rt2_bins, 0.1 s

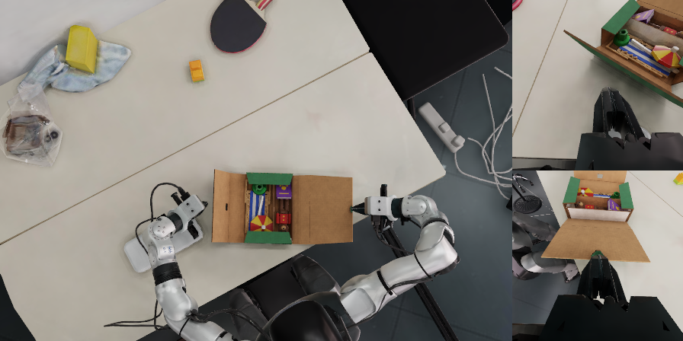R 159 -269 86, 41 67 -62, 85 -52 -1, 0. L 368 66 62, 8 -74 -67, -99 -12 1, 0. Camera 223 -8 1354, 12 -7 -99, -50 -87 0

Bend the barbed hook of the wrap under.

0 126 124 128 128 128 128 255 128 128 128 128 128 128 255
